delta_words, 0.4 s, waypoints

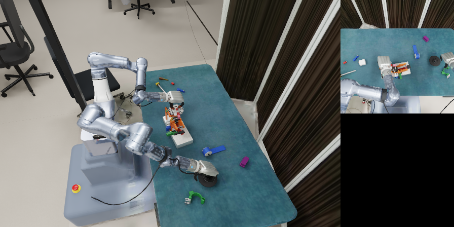R 160 1031 464, -25 96 11, 93 20 31, 60, tips -25 88 118, -39 137 135, -34 77 77, -48 82 64, -65 80 58. L 31 984 924, 1 100 0, 93 -1 36, 23, tips -5 100 114, 12 118 146, 13 82 71, 32 78 72, 49 80 66. Camera 1142, -1 75 67, 100 1 0

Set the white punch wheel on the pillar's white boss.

R right 0 tipaway 0 open 3t500501499i500499500m500500500 L down 2 close 23t500500500i500500500
